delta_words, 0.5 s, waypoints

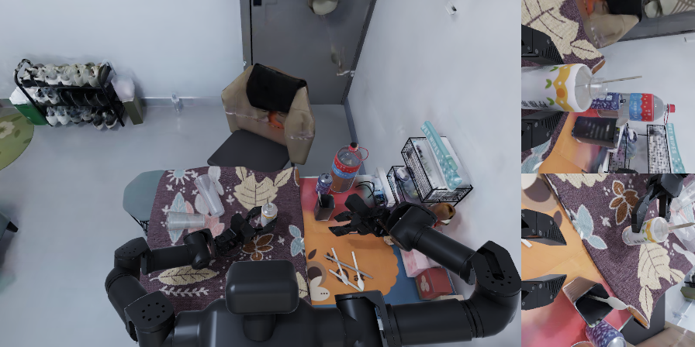R 296 1106 502, -47 83 29, 54 0 84, 45. L 47 1168 574, 71 26 65, 67 0 -74, 63. Camera 1245, 1 83 55, 100 -1 0

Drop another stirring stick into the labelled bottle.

R left 7 down 25 near 54 tipnear 7 tipright 11 open 1 L right 0 tipaway 0 close 4
